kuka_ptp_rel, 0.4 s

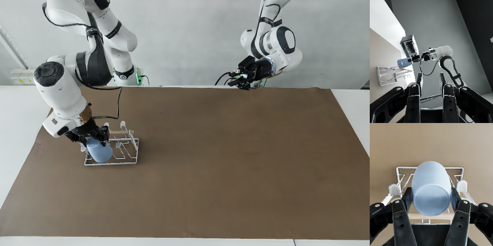R joints -26 20 34 -89 -12 106 8, 652 -366 199, -1 0 -100, 6 -100 0, 62. L joints -9 -30 -6 -153 -122 118 56, 469 139 357, 49 -87 8, -25 -5 97, 32. Camera 1051 -44 883, -59 1 -81, 0 100 2

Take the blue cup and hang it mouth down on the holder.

R: PTP_REL {A1 0.10, A2 0.31, A3 -0.79, A4 -4.22, A5 -0.30, A6 4.54, A7 0.28}
R: GRIP(22.0)
L: GRIP(32.4)
